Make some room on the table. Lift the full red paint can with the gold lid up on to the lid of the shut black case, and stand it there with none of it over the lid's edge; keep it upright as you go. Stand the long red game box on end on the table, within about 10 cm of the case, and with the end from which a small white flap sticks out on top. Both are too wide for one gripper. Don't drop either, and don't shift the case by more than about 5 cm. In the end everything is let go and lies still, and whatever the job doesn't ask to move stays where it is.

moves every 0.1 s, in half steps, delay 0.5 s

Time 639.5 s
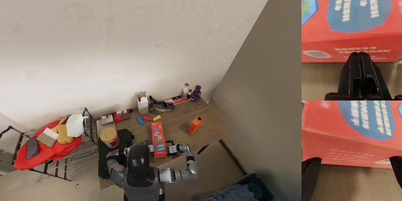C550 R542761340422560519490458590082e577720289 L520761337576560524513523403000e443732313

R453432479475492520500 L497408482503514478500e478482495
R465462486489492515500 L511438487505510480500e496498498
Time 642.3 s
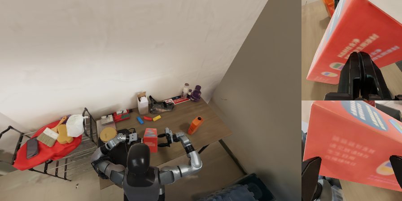C550 R521716337403523491503547588082e578702298 L499716338591540508501516401000e425711306

R475478516463502516500 L500486504498508502500
R477492519461502514500 L502498506498508502500
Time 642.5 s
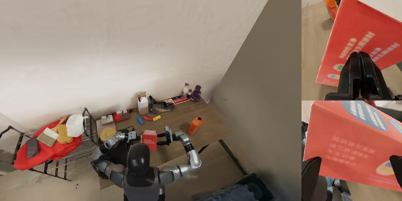C550 R520714338402517491503558581082e577702300 L497713340591540508502516401000e425710307

R477502519463502512500 L503506508498506502500
R481500511475500508500 L508502502500506500500
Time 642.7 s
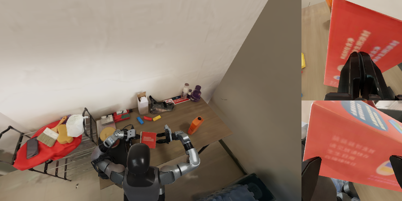C550 R518712339401512492502568573082e576702302 L496711342591541508502515401000e426708308

R482500507482498507500e483524521 L508500500502508498500
R480500507484496507500e481526521 L508500500502508498500
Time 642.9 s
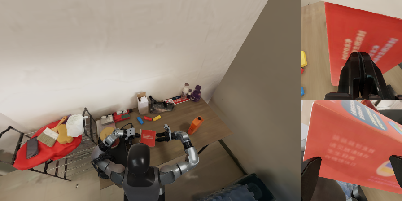C550 R517711342400507493502579562082e575703305 L495711344590543508502514401000e426707309

R483502509486498505500 L508500500502508498500
R486500501494496506500 L514500495502508496500
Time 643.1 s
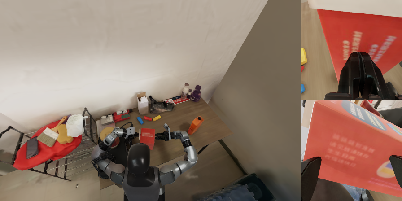C550 R516713344400504495501585552082e574704306 L494712345589546508503512401000e427707309

R486500497500494504500 L515498491504508494500
R486498495502494504500 L515496489504510494500
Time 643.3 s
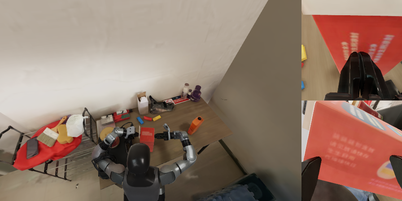C550 R516714344400504496501588548082e573706308 L494713346588547508503511401000e427707310

R486502495502494504500 L513498489502508494500
R486504493502494502500 L513502489500508496500
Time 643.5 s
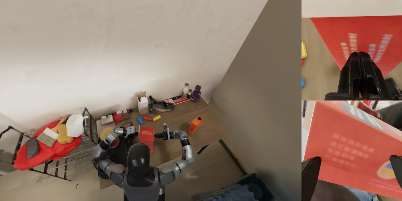C550 R515715345400502497501591542082e572707309 L493714347587548508504511401000e427707310

R486508493502494502500 L513504489498508496500
R486506493502494500500e492516507 L513504489500508498500
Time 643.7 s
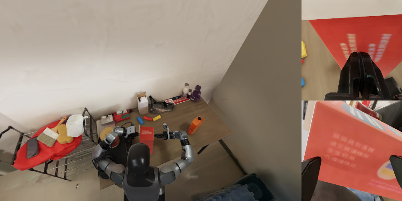C550 R515715346400502497501591541082e572708309 L493715347587548508504511401000e427708310

R486506493500494500500 L511502489500508498500
R486506493500494498500 L511502489498508498500
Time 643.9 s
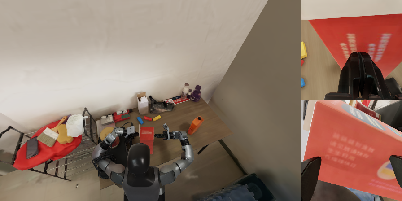C550 R515716346400502497500591541082e572708309 L493715347588547509503512401000e427708310

R484504493500492500500 L511502487498508498500
R484504493500492500500 L511502487498506498500
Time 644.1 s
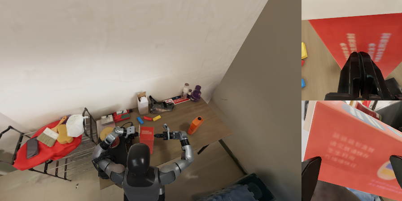C550 R515716346400501498500591542082e572709309 L493715347588547509503512401000e427708310

R484504493500494500500 L511502489498506498500
R484504493500494500500 L511502489498506498500
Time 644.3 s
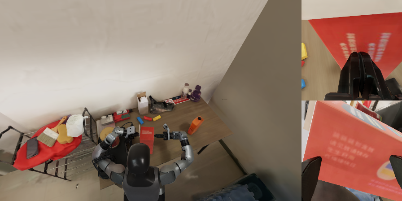C550 R515716346400501498500591542081e571709309 L493715347588547509503512401000e427708310

R484504493500494500500 L511502489496506498500
R484504493500494500500 L511502489496506498500
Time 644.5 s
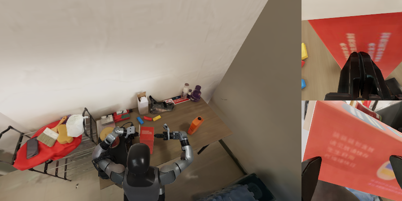C550 R515716346400501497500591542081e571710309 L493715347588547509503513401000e427708310

R488500495 L507500490
R490496497500496500500 L502498494498504498500
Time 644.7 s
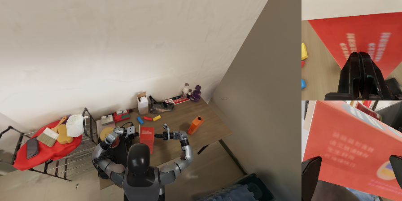C550 R516716346400501497500591542081e571710309 L493715347588547509503513401000e427708310

R500496500 L492498496498502500500
R510496501500498498500 L484498497498500500500
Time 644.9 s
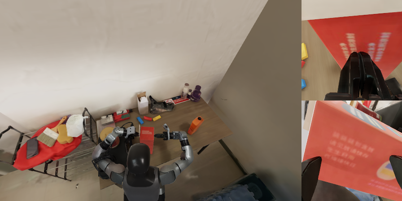C550 R516716346400501497500591542081e571710309 L493715347588547509503513401000e427708310

R524488501 L472488498
R534476502 L460474502
R536466502 L458462503
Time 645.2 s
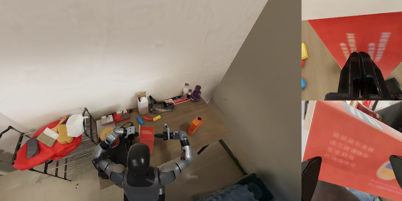C550 R516716346400501497500591542081e571710309 L493715347588547509503513401000e427708310

R534466500 L462460504
R520478499 L476470502
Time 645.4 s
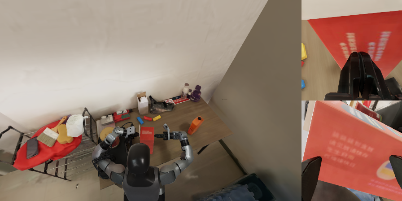C550 R517716346400501497500591541081e571709309 L492716346588548506501511401000e426708309

R508490500 L488480503
R498494500 L494488502
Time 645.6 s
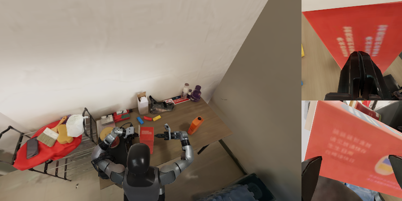C550 R519714346400501497500591542081e572708309 L490715346587548506501511401000e425707308

R498494502 L496490504
R496494502 L496490504
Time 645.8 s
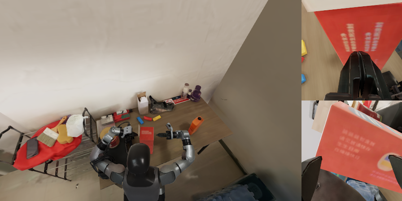C550 R523711346400501497500591542081e572705308 L486712346588548506501510401000e425706307

R496494502 L496490504
R498496500 L498492502
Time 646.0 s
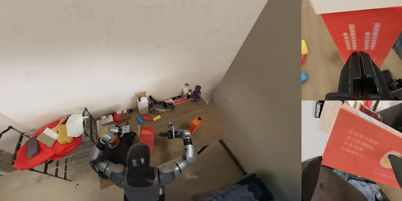C550 R524711346400501497500591541081e573704308 L485711346588548506501510401000e424705306

L500494500
hold
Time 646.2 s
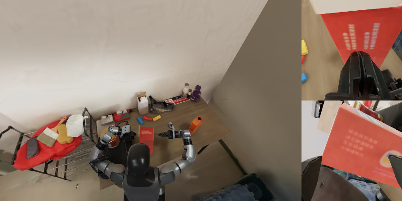C550 R524711346400501497500591541081e572704308 L485711346588548506501510401000e424705306

hold
hold
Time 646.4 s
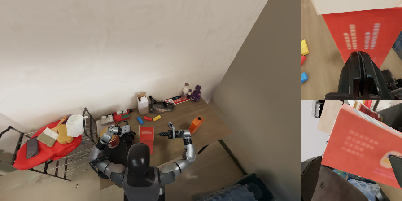C550 R524710346400502497500591542081e572704309 L485710346588547507502511401000e424705306

hold
L500500500498500500540
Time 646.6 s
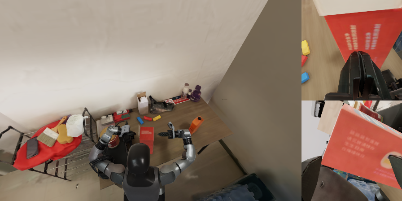C550 R524710346400502497500591542081e572704309 L485710346588547507502512401000e424705306

L500502500498500500540
L500502500498500500540
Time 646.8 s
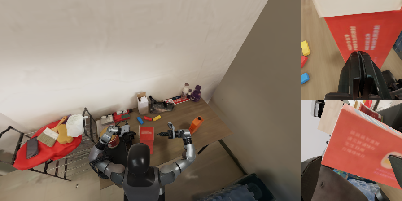C550 R524710346400502497500591542081e572704309 L485710346588547507502511401000e424705306

L500502500500500500540
L500502500500500500539
L500502500500500500524
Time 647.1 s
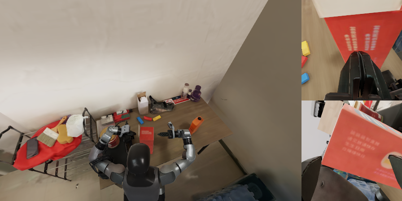C550 R524710346400502497500591542081e572704309 L485710346588547507502512401010e424705306

L500502500500500500509
hold
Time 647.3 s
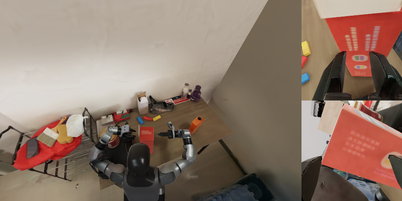C550 R524710346400502497500591542081e572704309 L485709346588547507502512401050e424705306

hold
hold
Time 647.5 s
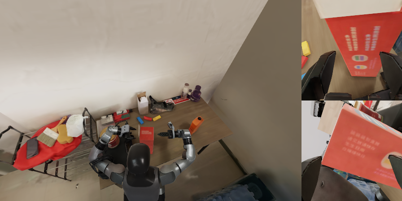C550 R524710346400502497500591542081e572704309 L485709346588547507502511401072e424705306

hold
hold
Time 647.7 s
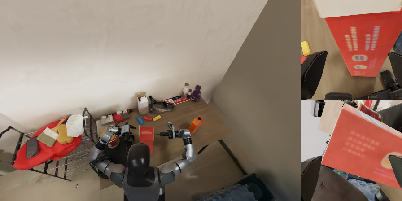C550 R524710346400502497500591542081e572704309 L485710346588547507502511401080e424705306

hold
hold
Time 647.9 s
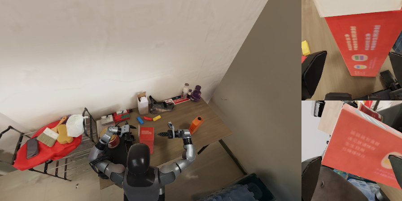C550 R524710346400502497500591542081e572704309 L485710346588547507502511401081e424705306

hold
hold
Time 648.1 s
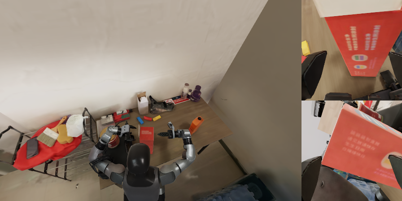C550 R524710346400502497500591542081e572704309 L485710346588547507502511401081e424705306

hold
hold
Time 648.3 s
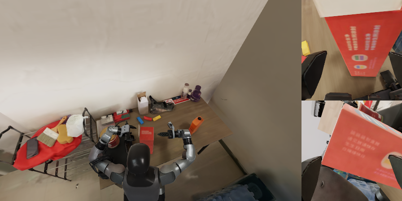C550 R524710346400502497500591542081e572704309 L485710346588547507502511401081e424705306

hold
hold
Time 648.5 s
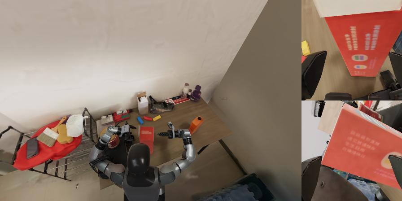C550 R524710346400502497500591542081e572704309 L485710346588547507502511401081e424705306

hold
hold
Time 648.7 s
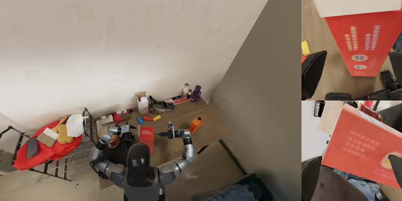C550 R524710346400502497500591542081e572704309 L485710346588547507502511401081e424705306

hold
hold
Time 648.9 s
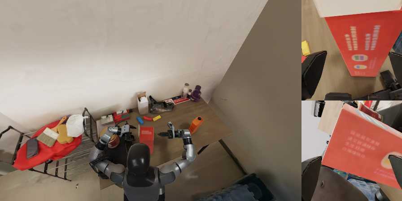C550 R524710346400502497500591542081e572704309 L485710346588547507502511401081e424705306

done
